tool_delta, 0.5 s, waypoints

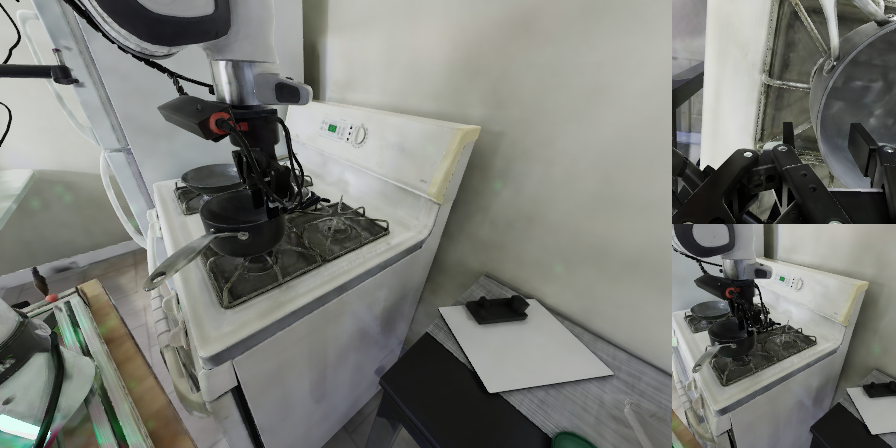R -119 204 372, 1 100 0, -72 1 70, 45. Camera 353, 3 53 85, 100 -5 0

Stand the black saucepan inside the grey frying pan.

R502504541499501500499
